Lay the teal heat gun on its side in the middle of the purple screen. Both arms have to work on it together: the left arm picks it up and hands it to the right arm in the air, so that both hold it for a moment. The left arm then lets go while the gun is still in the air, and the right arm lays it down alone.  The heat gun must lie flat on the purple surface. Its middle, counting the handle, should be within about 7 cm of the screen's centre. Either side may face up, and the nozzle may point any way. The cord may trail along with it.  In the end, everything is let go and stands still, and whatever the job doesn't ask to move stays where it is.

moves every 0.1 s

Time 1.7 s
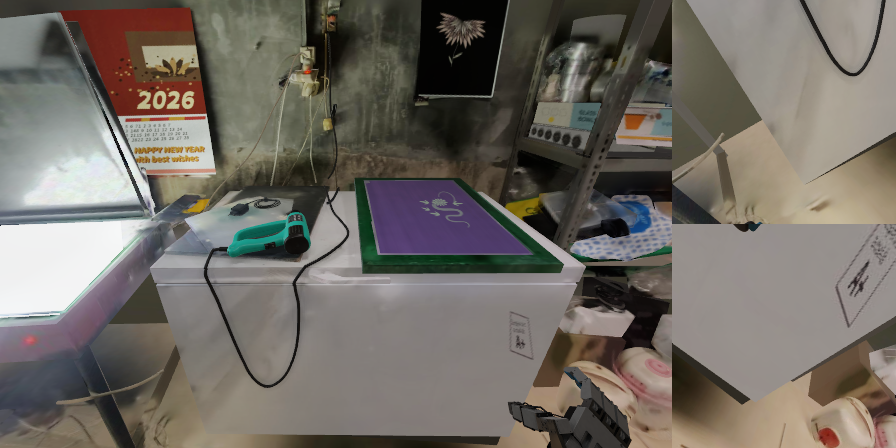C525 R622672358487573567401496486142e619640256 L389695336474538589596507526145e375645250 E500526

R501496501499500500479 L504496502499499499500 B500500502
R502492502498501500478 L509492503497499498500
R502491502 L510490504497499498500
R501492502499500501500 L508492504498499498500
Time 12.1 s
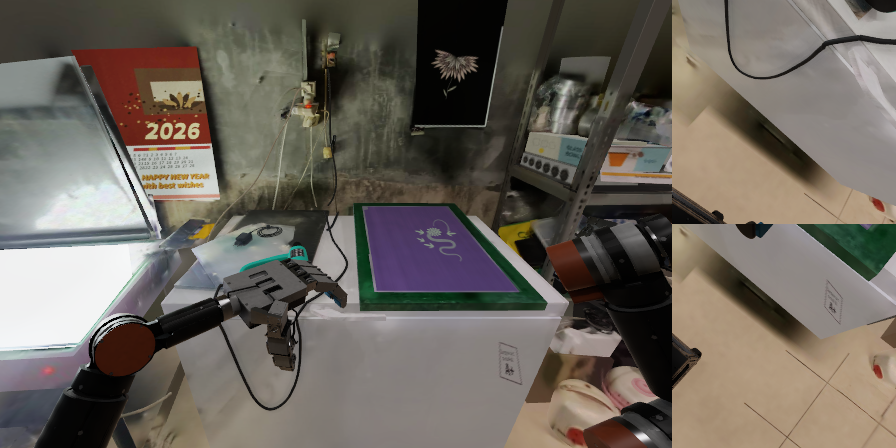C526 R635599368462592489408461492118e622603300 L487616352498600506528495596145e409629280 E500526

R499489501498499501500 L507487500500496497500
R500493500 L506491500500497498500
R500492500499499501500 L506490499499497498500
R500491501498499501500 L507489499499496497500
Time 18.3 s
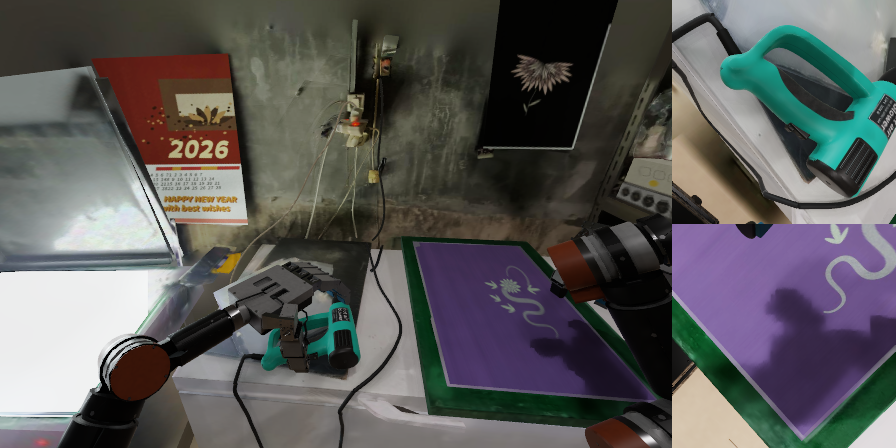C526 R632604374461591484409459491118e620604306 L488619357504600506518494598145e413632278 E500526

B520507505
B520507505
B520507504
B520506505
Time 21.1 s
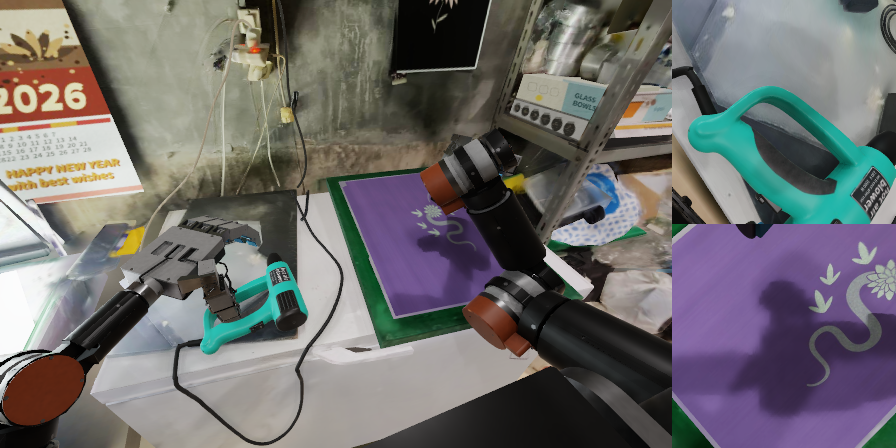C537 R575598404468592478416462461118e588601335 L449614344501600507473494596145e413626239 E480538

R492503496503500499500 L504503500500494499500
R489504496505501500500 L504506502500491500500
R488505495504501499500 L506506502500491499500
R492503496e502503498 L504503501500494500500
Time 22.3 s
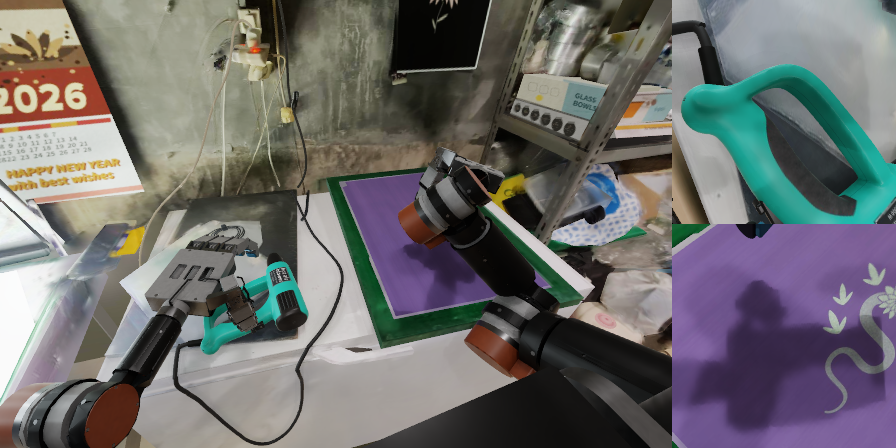C537 R565602401469595492415469458118e586608330 L452625346501600508457493590145e421628230 E480538

R495501498e505502499 L500510501
R496502498502500500500e505501500 L500509500
R497501498 L500508500e506500494
R497502498501500500500 L500507500e507499495
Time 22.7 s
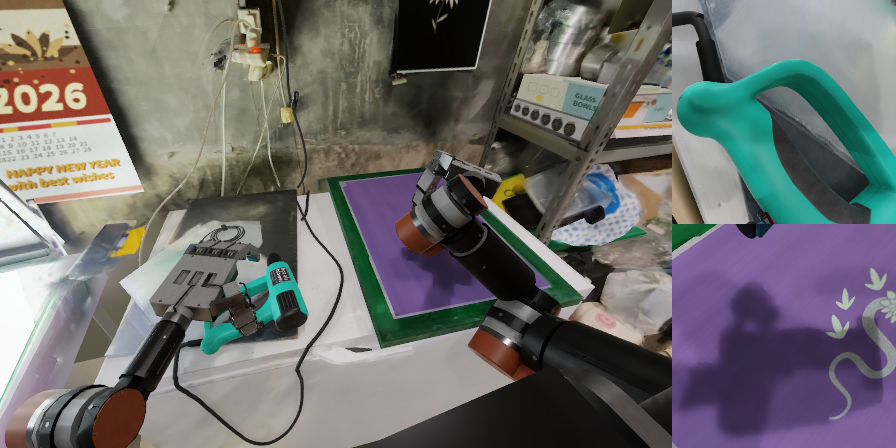C537 R563602400469595495415470457118e587609329 L452629346501600508457493590145e422629228 E480538

R497501498502500500500 L501507500
R497501498 L500506501
R497501499 L500505501
R498500499501500500500 L500504500
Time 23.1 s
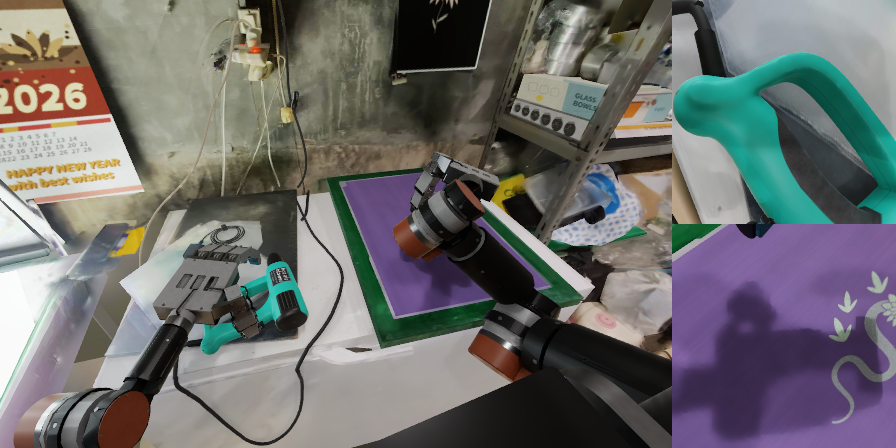C537 R562603399469595496415470457118e587610328 L452632346501600508457493590145e422629227 E480538

R497501498 L500504500
R496502498502500500500 L500504500e505499497
R497501498 L500503500e506499497
R498501498e504499501 L501503500
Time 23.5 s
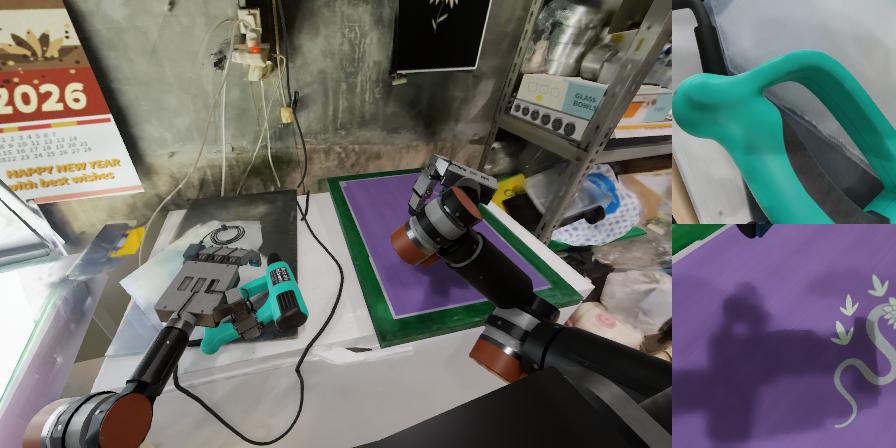C537 R561603398469595498415471456118e587611327 L452633346501600508457493590145e423629227 E480538

R497501499501500500500e505499502 L500503500
L500503500
R498501499501500500500 L500502500
R498501499 L500502500
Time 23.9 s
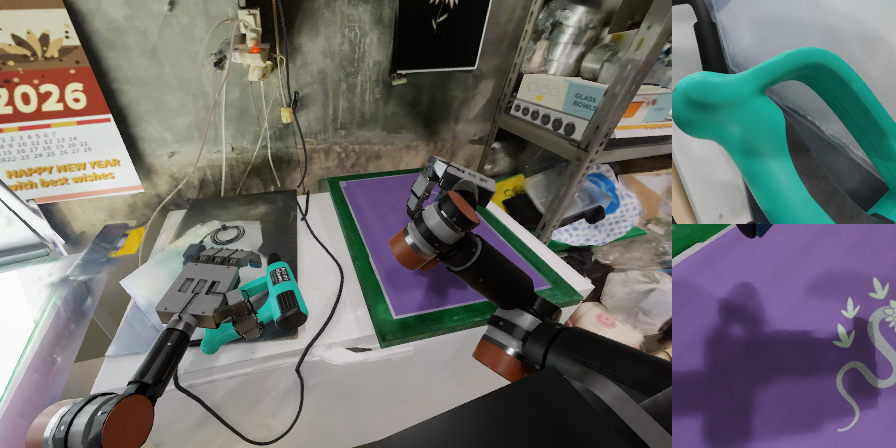C537 R560604398469595500415472456118e588611328 L452635346501600508457493590145e422630226 E480538

R498501498 L500502500
R498500499501500500500 L500502500
R498500499 L500502500
R498501499501500500500 L500502500
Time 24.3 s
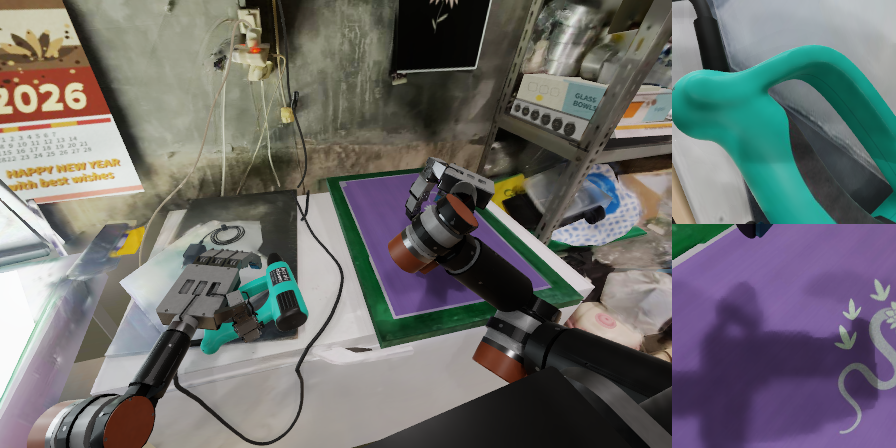C537 R559604398469595501415473456118e587612327 L452636346501600508457494590145e422630226 E480538

R498501499 L500502500e505498498
R498501498501500500500 L500502500e505498498
R498500499 L501502500
R498500499 L500502501
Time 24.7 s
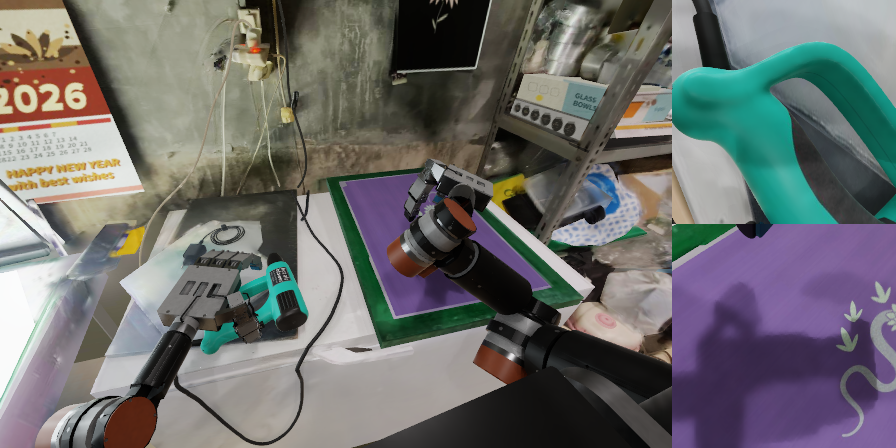C537 R558604397469595503415473455118e587612327 L452637346501600508457494590145e423630225 E480538

L500501500
Re504498502
Re504498502
hold
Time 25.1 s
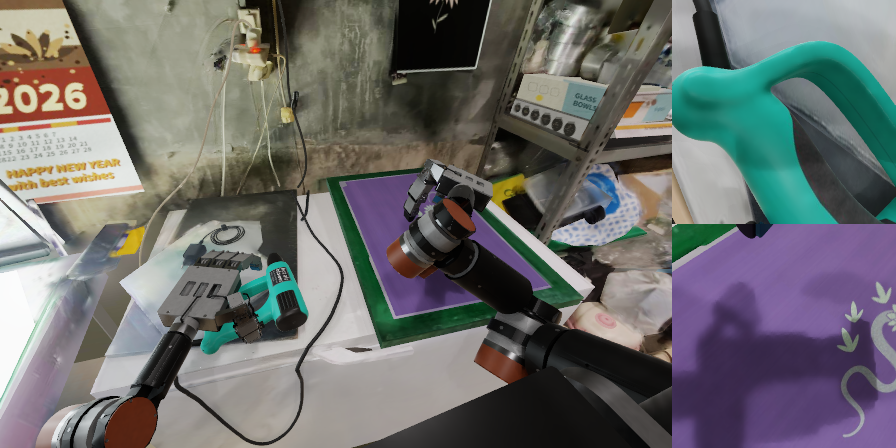C537 R558604397469595503415473455118e588612327 L452637346501600508457494590145e423630225 E480538

hold
hold
L500500500500500500460
L500500500500500500460
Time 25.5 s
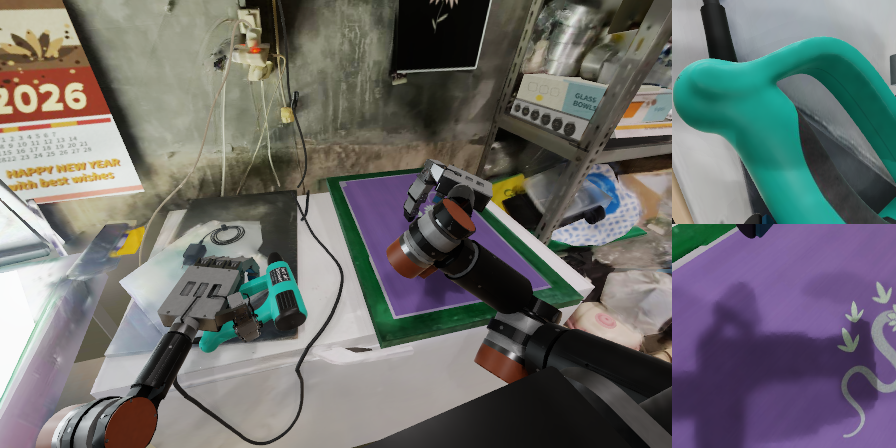C537 R558604397469595503415473455118e588612327 L452637346501600508457494590105e423630225 E480538

L500499500500500500460
L500499500500500500460
L500500500500500500460
L500500500500500500460
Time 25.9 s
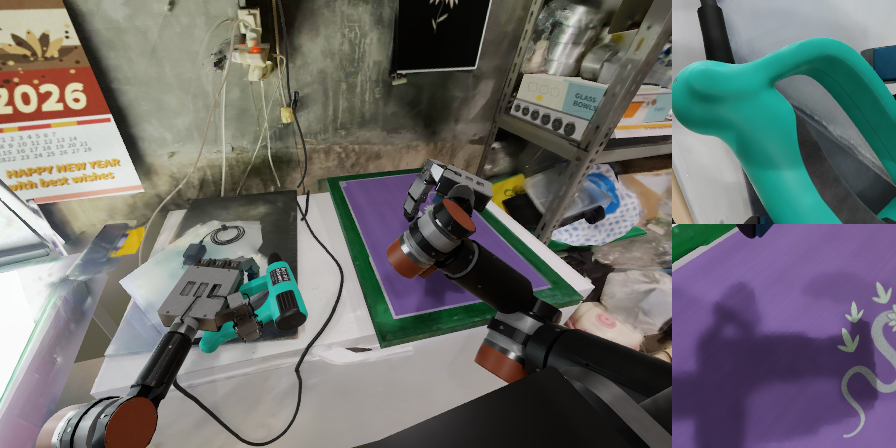C537 R558604397469595503415473455118e588612327 L452637346501600508457494590092e423630226 E480538

L500499500500500500460
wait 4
R496501498503500501500 L500494500
R492502496506499503500 L500488500
R491503494505498503500 L500485501
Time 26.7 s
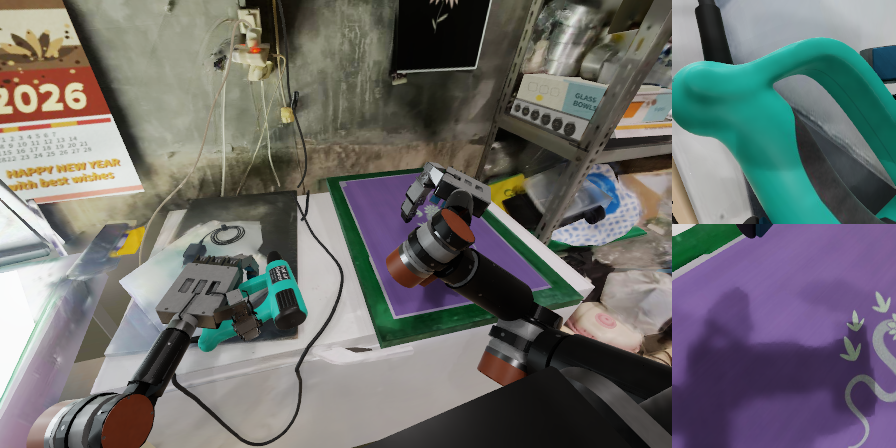C537 R556604396466594508416473453118e588614325 L452634346501600507457494590092e423629226 E480538

R494502496503499502500 L500488501
R493502496504499502500 L500488501502500501490
R491502495505499503500 L501486500504501502490
R492503495504499503500 L501485500504502503490
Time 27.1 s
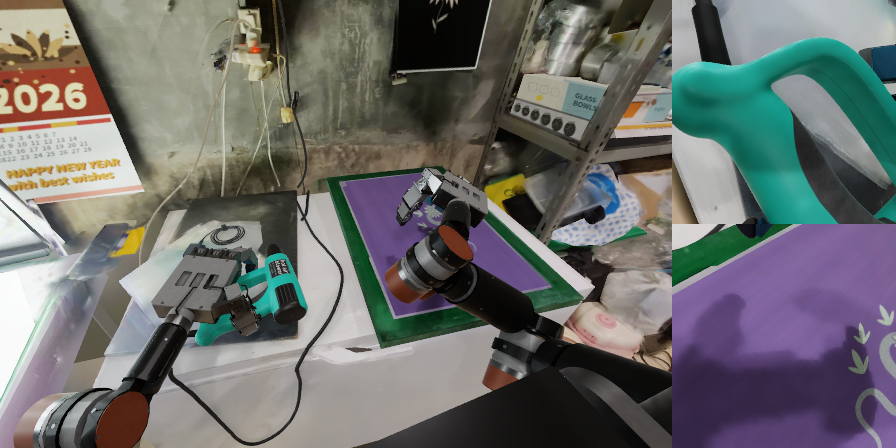C537 R552605394461591514418473450119e589618322 L452629346499599511458490590092e422629228 E480538

R492502495505498503500e507505496 L500486501503502503490
R493502496504498503500e508503499 L500489501503501502490e504498499
R493502495504499503500 L501492500505501503490e501501496
R490502493506498504500 L502494500506503503490
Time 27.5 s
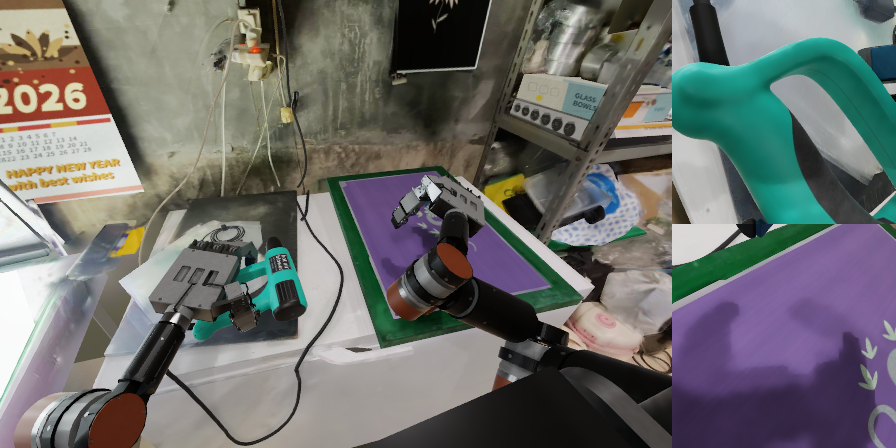C537 R548606392456587520421472445119e591620320 L452625347494598517462482590091e420630227 E480538

R489503492506497504500 L501494500507503505490
R492503494504498503500 L500495500506502505490e493503497
R492502494504498504500 L500496500506502504490
R490501492505498505500 L501496500507502504490
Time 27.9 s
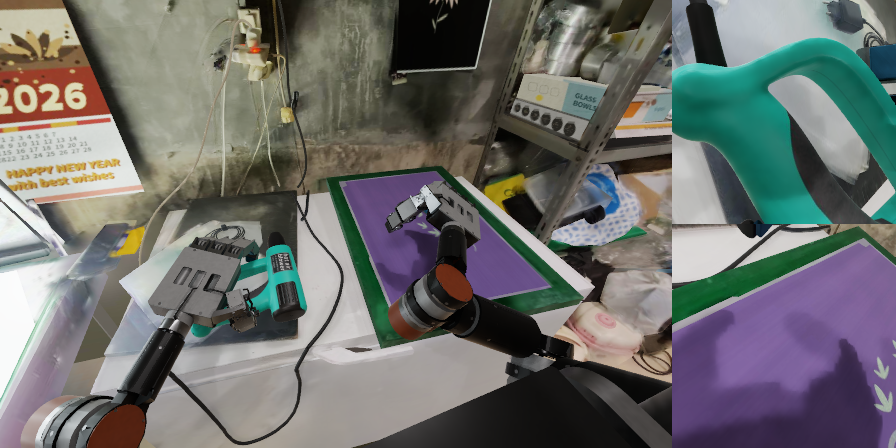C537 R544606389449582525425472440119e593624316 L452623347488595528466470589090e415632227 E480538

R490503491505498504500 L501495500507503506490
R491502493504498503500e506503496 L501496500505502505490
R491501493503498504500e505502498 L501496499505502504490
R490500493504497505500 L501495499506502505490
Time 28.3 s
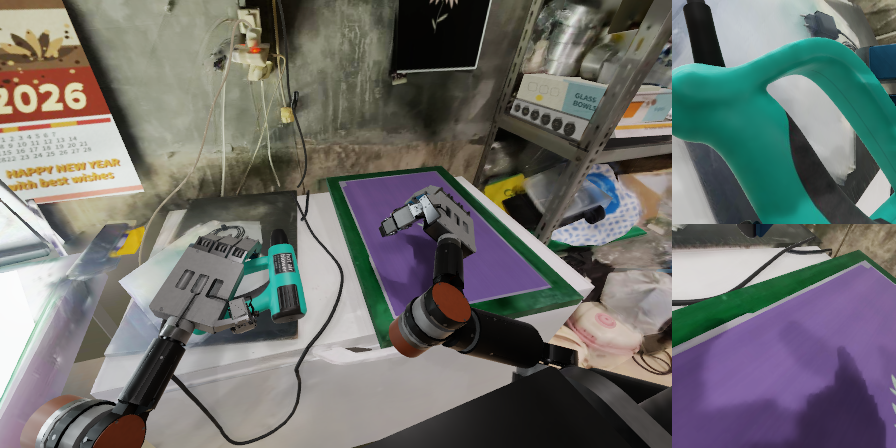C537 R539606386442576529429471436119e595626313 L453621346482591537472459587090e408633227 E480538

R490501492504497504500 L501494500507501505490
R491501492504498504500 L501494499507501505490
R490500492504498505500 L501495498506501505490
R490500491503497505500 L502495499506501505490
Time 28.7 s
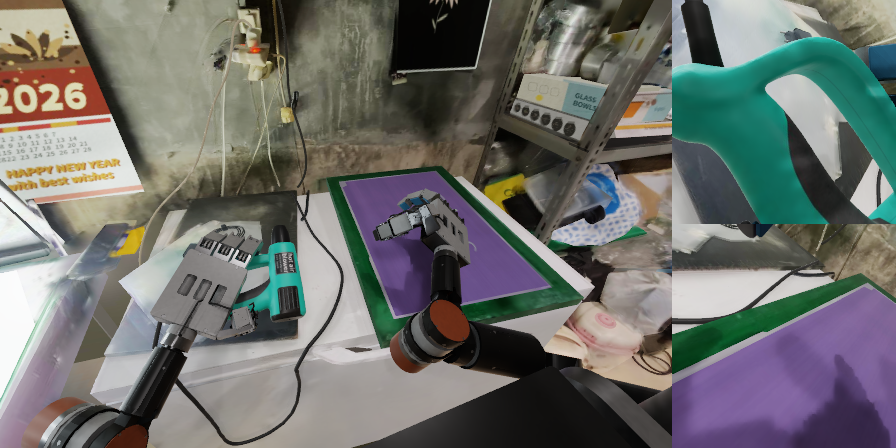C537 R535606383435570532434470431119e596628310 L453619346475585546477448582089e404634227 E480538

R490500491503497505500 L501495499506501505490
R490500491503498505500 L501495498505501505490
R493501494502498503500 L501496499503500504490
R494500494501498503500 L502495499504500504490
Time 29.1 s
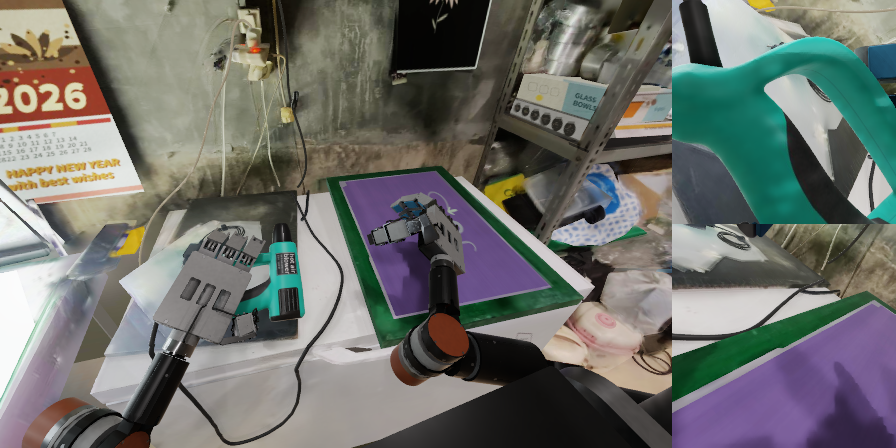C537 R531606379430564532439468428119e596630307 L453617345470580553482441579089e402634227 E480538

R492499492502498504500 L502495498505500504490
R490498491502497505500 L502495498505499505490
R490499491502497505500 L502495498505499505490
R492499492502498504500 L502496498504500503490
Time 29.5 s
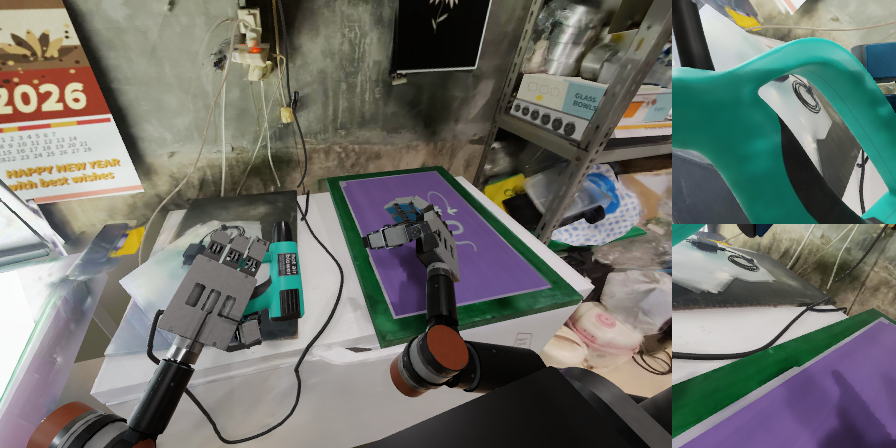C537 R527605376424557531444466424119e596631305 L454615345464573558485434574087e402635226 E480538

R493499492501498504500 L502496498504500504460
R491499491501498505500 L502495498505499505460
R490498490501498504500 L502494498505498505460
R491498490501498504500 L503495497504499505460
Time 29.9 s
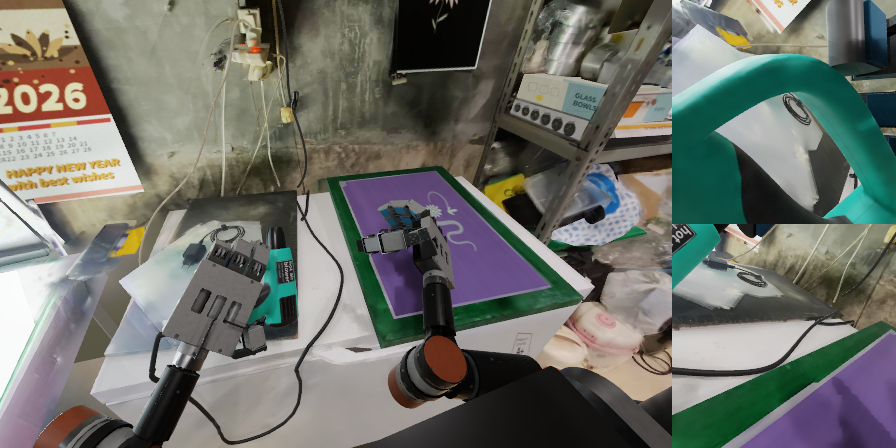C537 R523604372419550530449464422119e595632303 L455613344457565562489428568059e402635226 E480538

R492498491501498505500 L503496498504499504460e496499503
R492499491501498505500 L502495498504498504460e498499502
R491498491500497505500e499499500 L504495497503499504460
R491498490500497504500e498499501 L504494497504499504460
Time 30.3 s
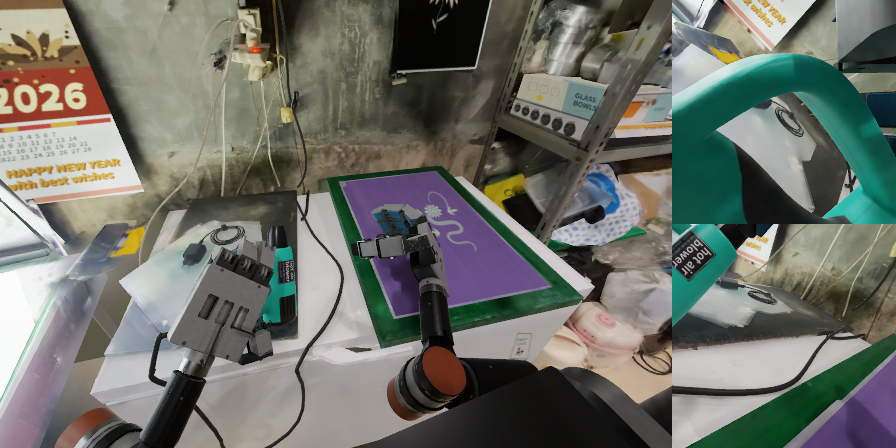C537 R519603368414543527455461420119e594632301 L456611343451558565493423563046e402635226 E480538

R491496490501498505500 L503495497504498504462
R491497490500498505500 L503495498504498505463
R495499494 L502497499502499503464
R495499494500499503500 L502496498502498502464
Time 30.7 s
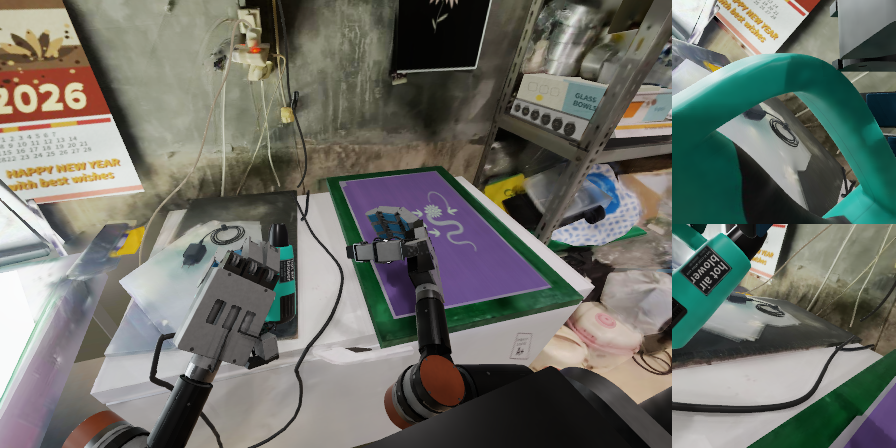C537 R516602364411538525460459418119e593633300 L457609342446552566496420559045e404635225 E480538

R493497491500498505500 L503495497503498504490
R492497490500498505500 L504495497503498504490
R492497490500498505500e496498502 L503495498504497504490
R492497491499498504500e497497503 L503495498504498504490
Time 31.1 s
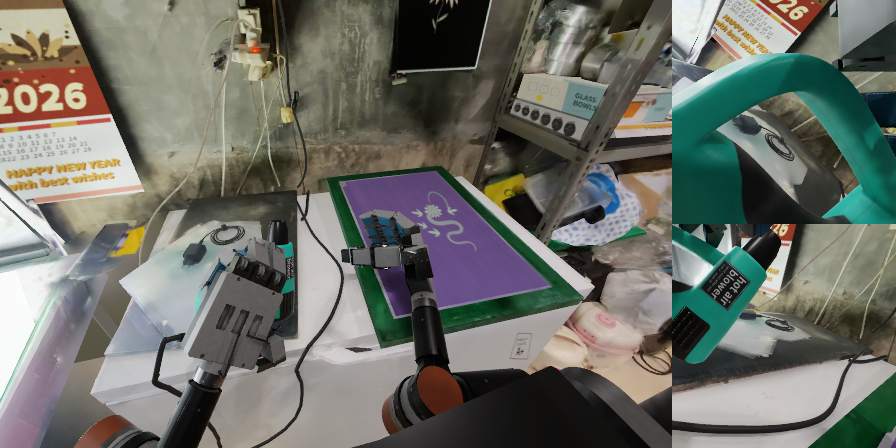C537 R512601360407531522466456417119e591633299 L458607341440544567499416555045e407634224 E480538

R494497493500498503500 L503496498502499503490
R495498493500498503500 L502496498502498503490
R495498493499499503500 L503496498503497503490
R495497494499499503500 L503496498502498503490
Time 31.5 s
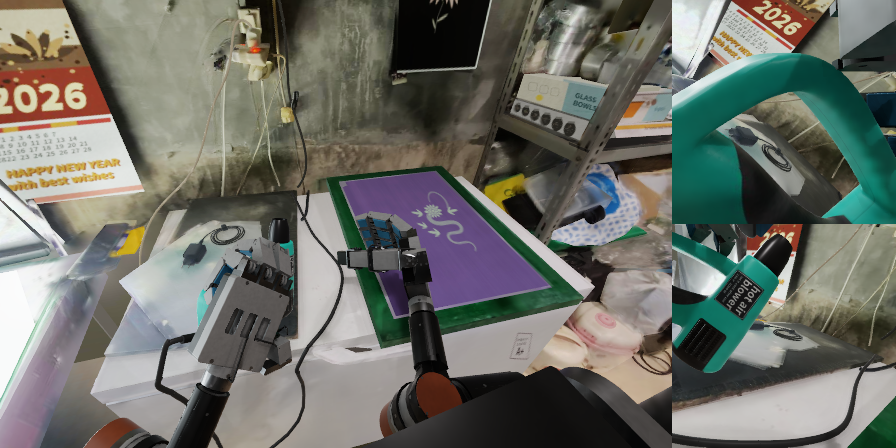C537 R510600357405526520470454417119e590633298 L459606340436539566502414552045e410634223 E480538

R495498494500499502500 L502496498502498503490e501499501
R495498494500499502500 L502496498502498502490
R496498495500499502500e498497505 L503497498501499501490
R497499496500499502500e498496507 L502497498501499502490
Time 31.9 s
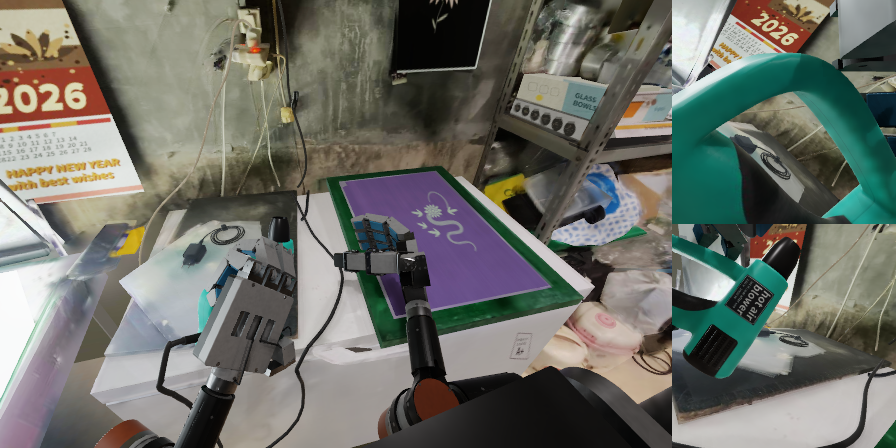C537 R508599355404523518473453416119e589632298 L460604339433535565504413550045e411634223 E480538

R497498496500499502500 L502497499502499502490
R497498496 L501497499502499502490
R497499497499499501500 L501498499
R498499498 L502498499501499501490
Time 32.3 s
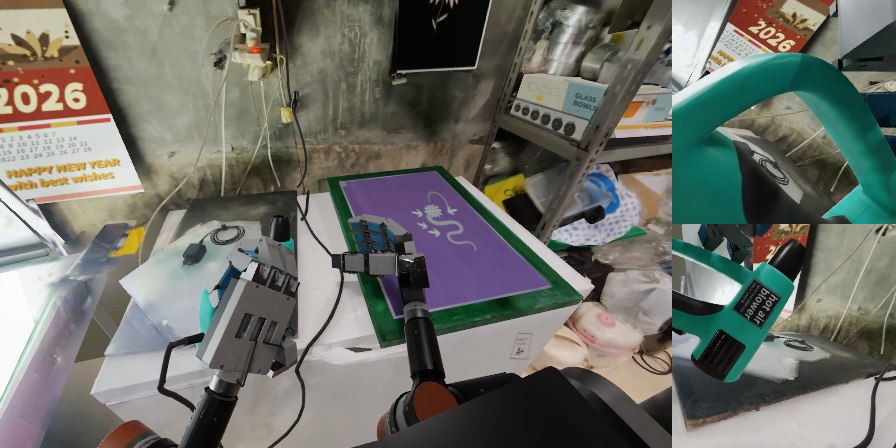C537 R507598353404521517475452416119e588632299 L461604339431531565505412548045e412634223 E480538

R499499498500500502500 L502497499501498502490
R498499497 L501497499501498502490
R498499497e498496506 L501498499501499502490
R498499498500499501500e499496508 L501498499501499501490
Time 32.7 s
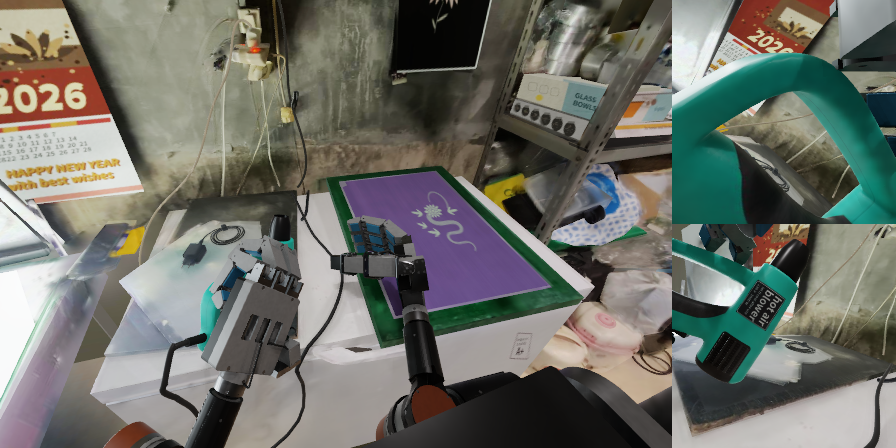C537 R506598352403519517476451416119e587631299 L461603338429528564507412547045e413633222 E480538

R498498498 L501497499502499501490
L501497499501499502490e498499504
R499499498500500501500 L501498499501499502490
R498499498 L502498499
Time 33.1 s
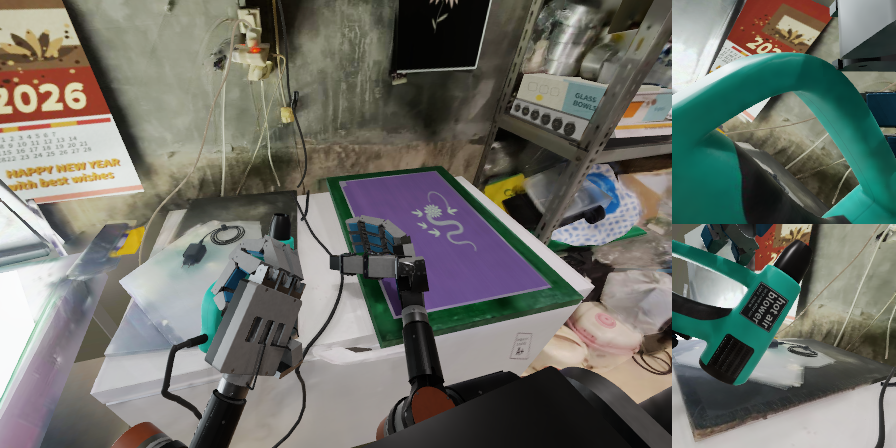C537 R506598352403517516477451416119e587631300 L462602338427526564508411545045e414633223 E480538

R498500498499499501500 L501497499501499501490
R499499498 L501497499501498501490
R499499499e498496506 L502498499501498501490
R499499499e498496507 L502498499501499502490
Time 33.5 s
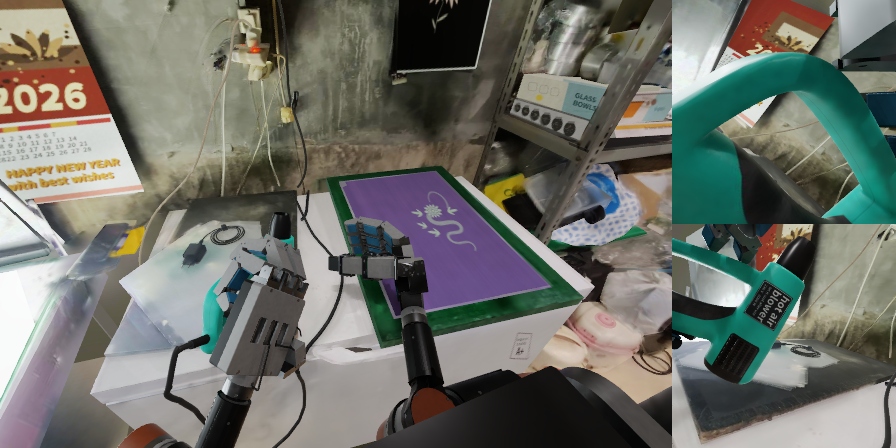C537 R505598351403517515478450416119e586631301 L462601337425523562509411544045e415633223 E480538

R498498498500500501500 L501498499e497499504
R499499498 L500498499501499501490
hold
hold
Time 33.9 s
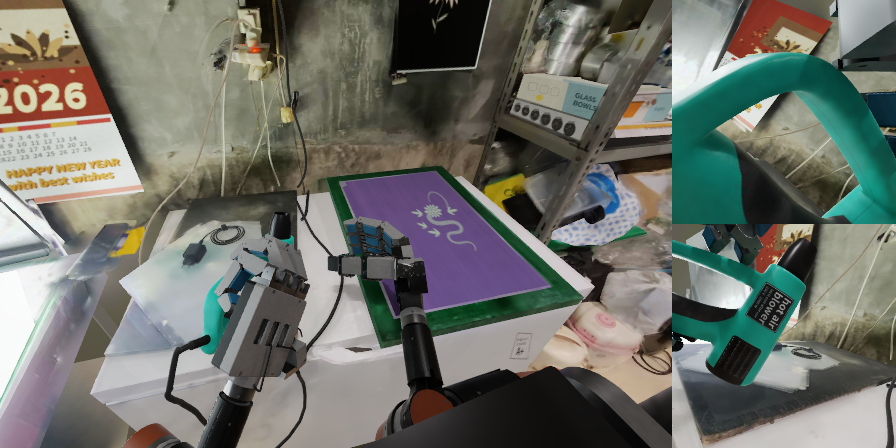C537 R505597350402516515479449416119e586630301 L462601337424522562510410543045e415633223 E480538

hold
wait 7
R495503502502497502500
R490506504503495504500
R490508505503495503500
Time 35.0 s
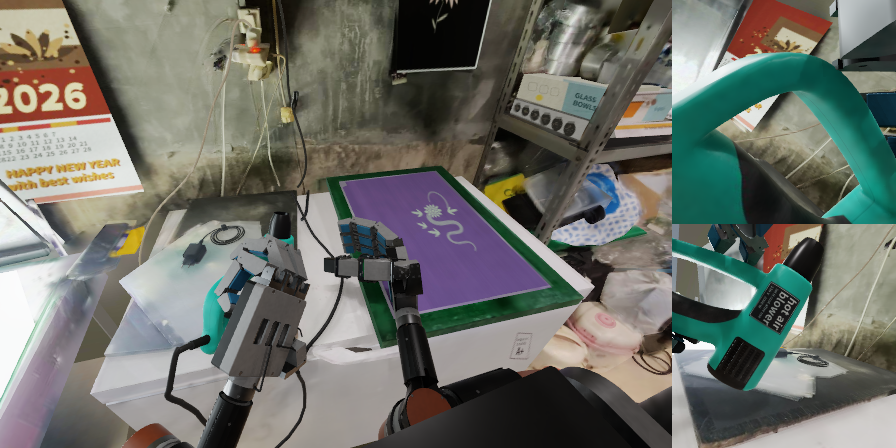C537 R502599351401511510485451414119e588631302 L462601337424522562510410543045e415633223 E480538

R495504503502497501500
R495504503501498501500
R490506504502496503500
R490507505503495503500
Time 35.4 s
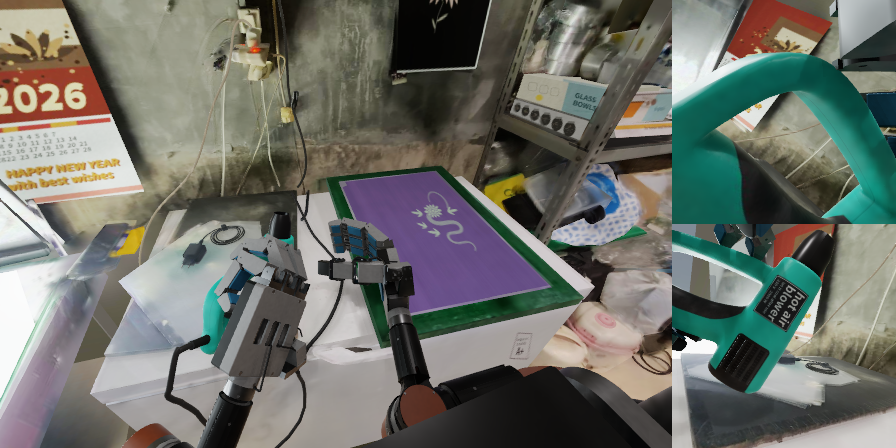C537 R499601352400508506491453412119e590631303 L462601337424521562510410543045e415633223 E480538

R490507505503495503500
R493506504503497502500
R493505504503497502500
R490506504503495503500e502495509
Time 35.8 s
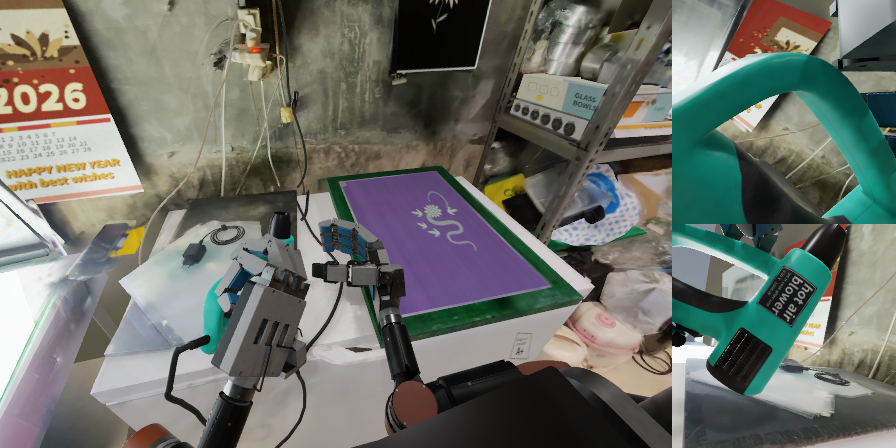C537 R494604354400502498501457410119e592630305 L462601337424521562510410543045e415633223 E480538

R489507505503495503500
R489506505503495503500
R492505504502497502500
R491504503502498502500
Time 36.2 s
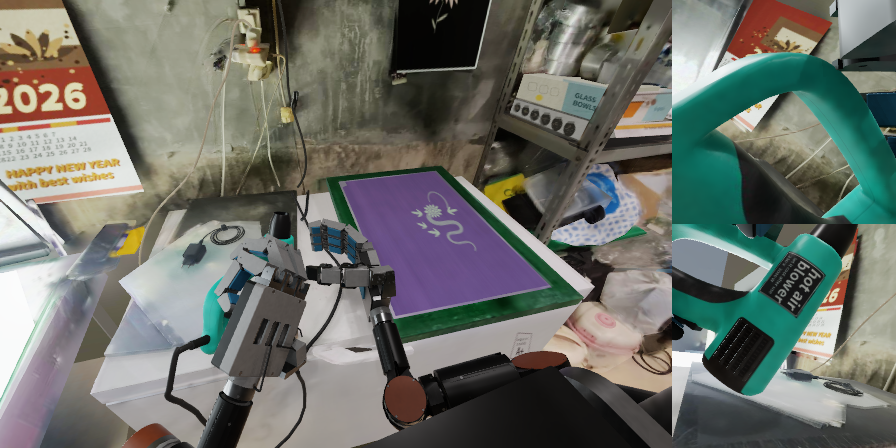C537 R490607356400497492508461408119e592628308 L462601337424521562510410543045e415633223 E480538

R488503502502497502500
R487503502502497501500
R487503502502497502500
R490502501501498502500
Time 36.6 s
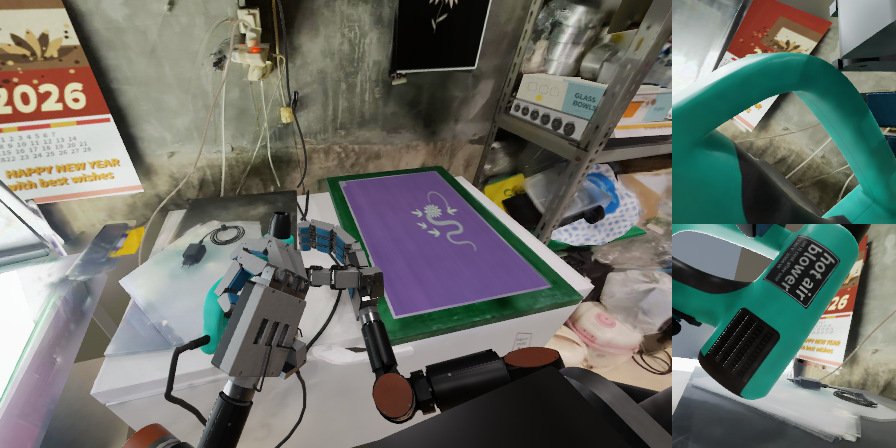C537 R484608357401494487514464408119e588627309 L462601337424521562510410543045e415633223 E480538

R491501500
R491499499
R491498499
R492499499
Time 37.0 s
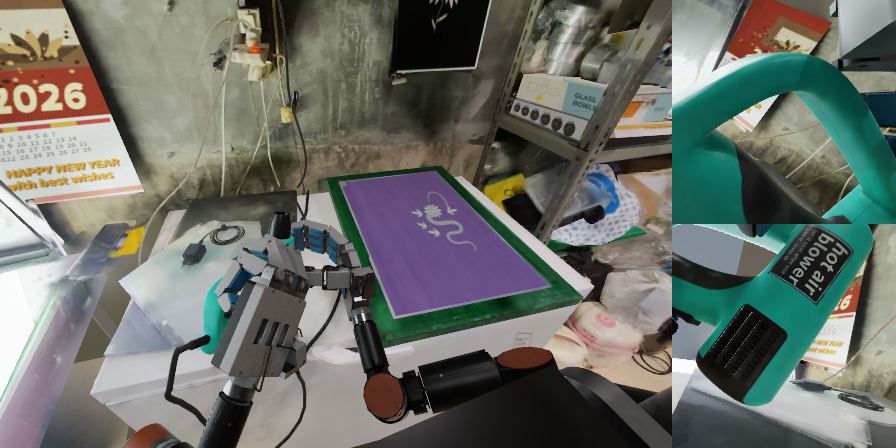C537 R481608357401494487514464408119e585626308 L462601337424521562510410543045e415633223 E480538

R493499499
R493499499
R494499499
R495499500e495495504
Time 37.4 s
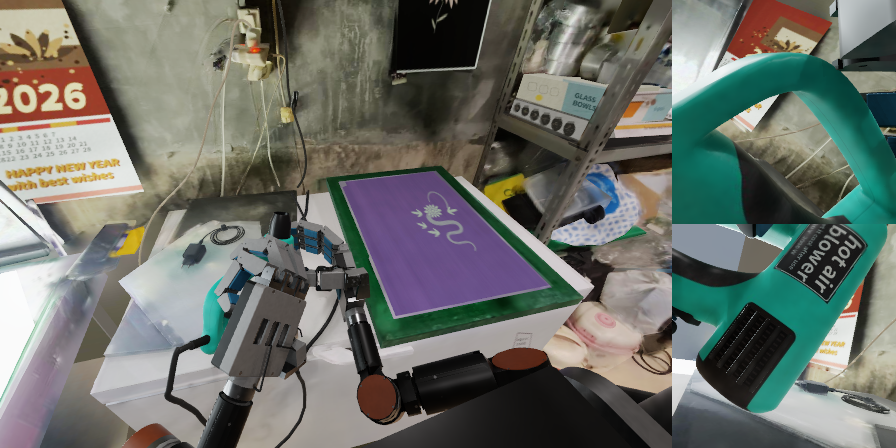C537 R478608356401494487514464408119e582626307 L462601337424521562510410543045e415633223 E480538

R496499500e496495505
R496498499
R496499499
R496499500
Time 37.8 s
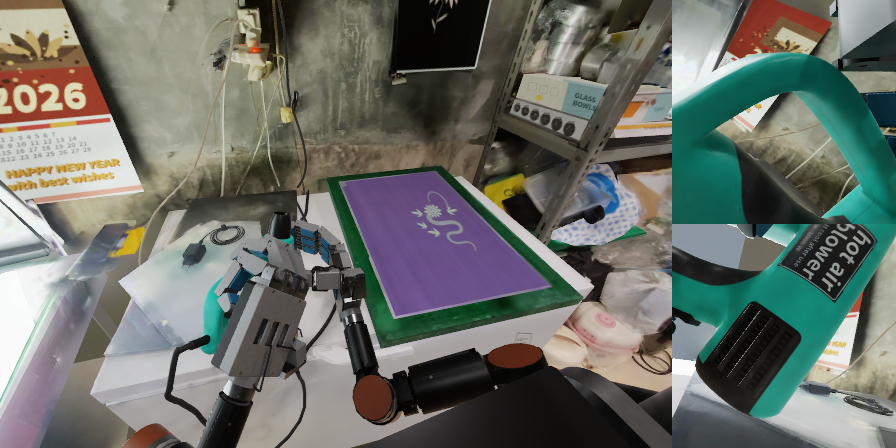C537 R476608356401494487514464408119e580624308 L462601337424521562510410543045e415633223 E480538

R497499500
R497499500
R497499500
R498499500
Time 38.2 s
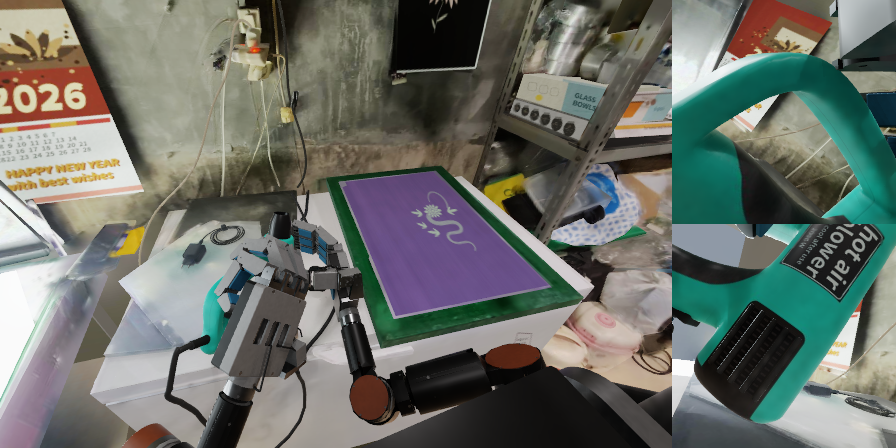C537 R475608356401494487514464408119e579624308 L462601337424521562510410543045e415633223 E480538

R498500500
R497500500e497495505
R497499500e497495506
R498498499
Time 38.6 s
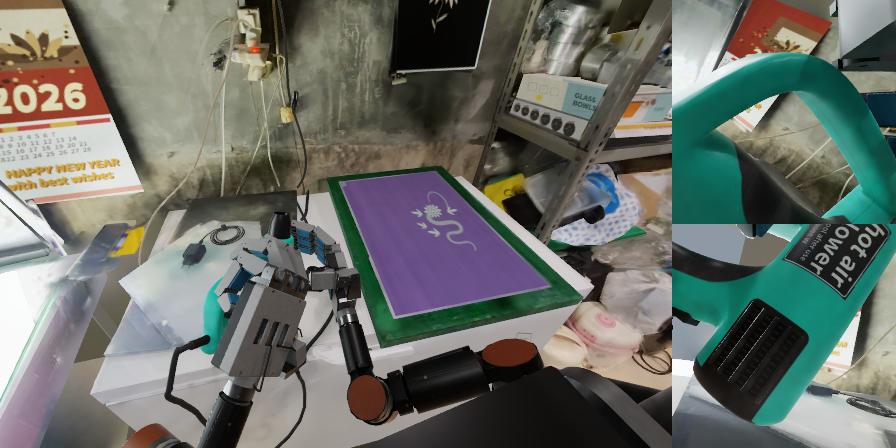C537 R474608356401494487514464408119e577623309 L462601337424521562510410543045e415633223 E480538

R498499499
R498499500
R498499500
R498499500
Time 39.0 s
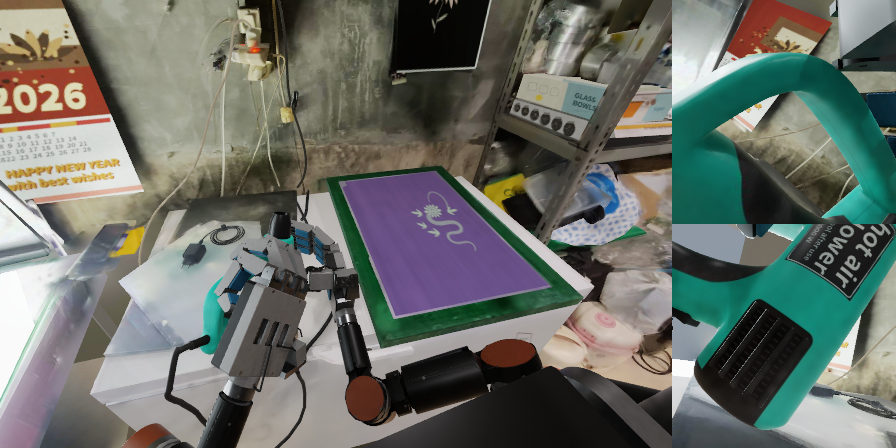C537 R473608355401494487514464408119e577622309 L462601337424521562510410543045e415633223 E480538

R498499500
hold
hold
hold
hold
